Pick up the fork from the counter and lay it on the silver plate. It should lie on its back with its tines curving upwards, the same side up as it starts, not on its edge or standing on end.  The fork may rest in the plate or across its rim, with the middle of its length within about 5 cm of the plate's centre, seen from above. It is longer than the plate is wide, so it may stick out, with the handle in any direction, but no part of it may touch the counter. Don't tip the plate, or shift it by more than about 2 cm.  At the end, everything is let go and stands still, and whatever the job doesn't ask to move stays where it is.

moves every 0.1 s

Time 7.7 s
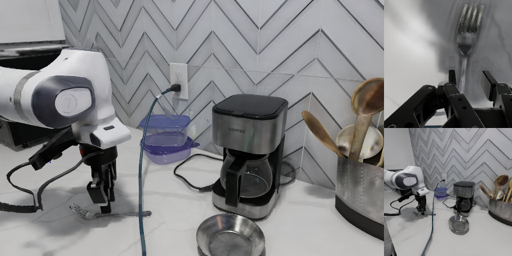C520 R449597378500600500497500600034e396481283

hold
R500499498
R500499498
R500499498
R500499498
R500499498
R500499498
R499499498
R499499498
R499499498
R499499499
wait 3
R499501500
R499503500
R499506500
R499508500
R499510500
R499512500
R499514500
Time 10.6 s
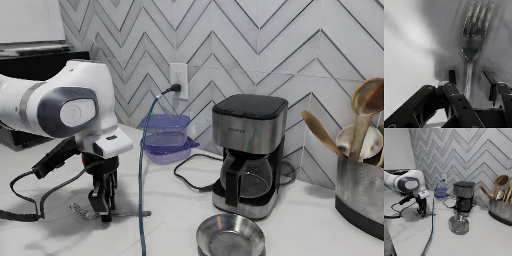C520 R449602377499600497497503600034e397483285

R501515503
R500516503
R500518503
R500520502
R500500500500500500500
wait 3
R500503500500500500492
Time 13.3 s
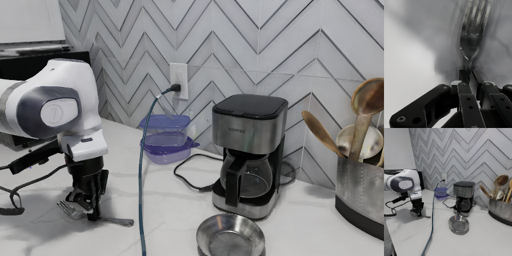C520 R441601374499600497521503598007e394481281

R500448484505527495494
R517441483505527493494
R531450480504523491494
R539463478503520490494
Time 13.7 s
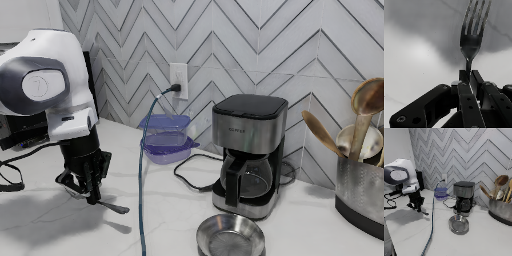C520 R446587371507600501549496587007e390477272

R543475478503517490494
R530486483502512494494
R530491485502510493494
R534492487503510491494
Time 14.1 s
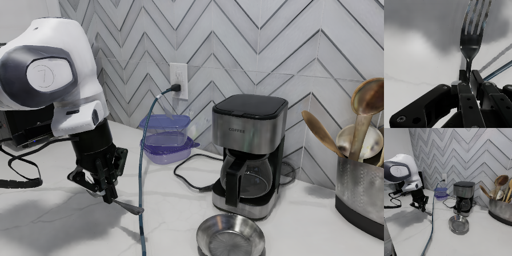C520 R457583366514599500560491580007e390477269

R541491487504510489494
R533493490504507491494
R535494489505506492494
R538496489505505491494
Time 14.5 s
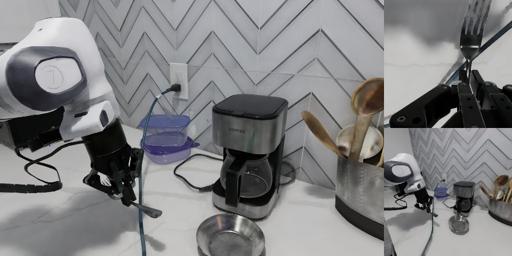C520 R468582363523597500565484575007e391477269

R543496487505506490494
R535497490504504492494
R536499490503504493494
R538499489503504493494
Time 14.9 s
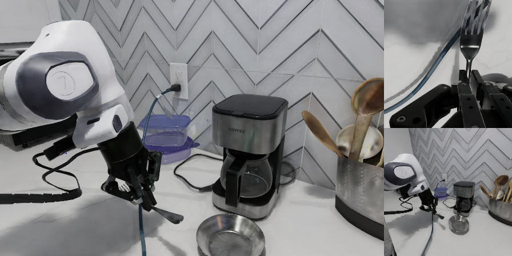C520 R479582358530595501567478571007e393477269

R544500488503504493494
R535499491503503495494
R537499492503501496494
R541499493502500496494
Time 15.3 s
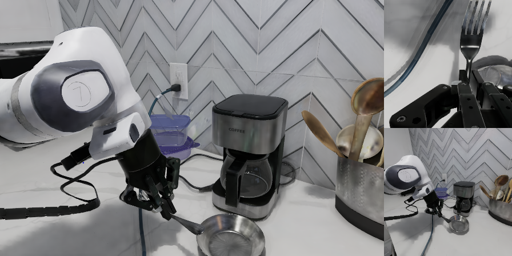C520 R488584354534594501569475568007e395477270

R547499491501499496494
R540498494501498497494
R542499494501497497494
R544500495501497498494
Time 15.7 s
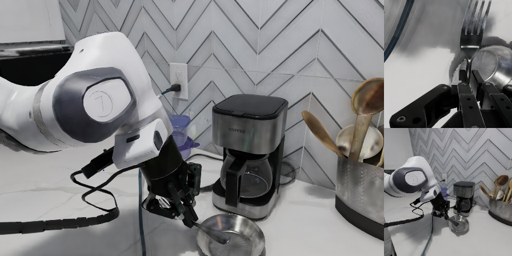C520 R500585349536593500569473567007e399479272

R548501494501497498494
R538500497501497499494
R535502500502497500494
R532503502502497500494
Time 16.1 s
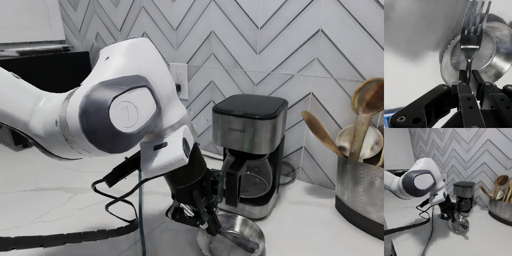C520 R510587346537593499568473568007e403481275

R531503503503497500494
R529503502503498500494
R525502503502498500494
R521502504502498500494
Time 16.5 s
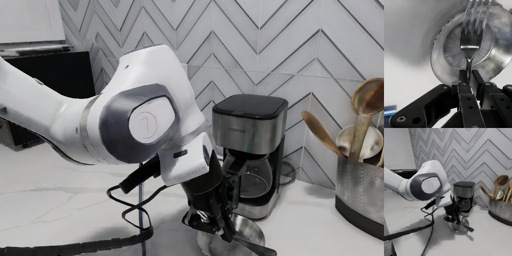C520 R516589345537593499568473568007e407483278

R517501505502497500494
R515502505503497500494
R514502505503498500494
R514502504503498500494
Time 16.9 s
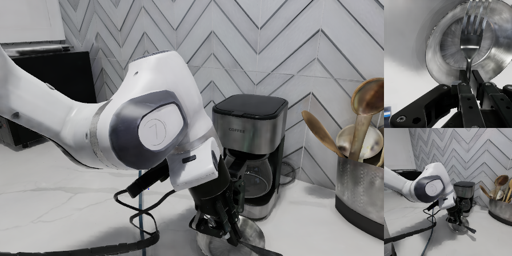C520 R519591345537593499568474568007e409484279

R514502504503498500494
R512500504503498499494
R510498505503498499494
R508496505502497499494
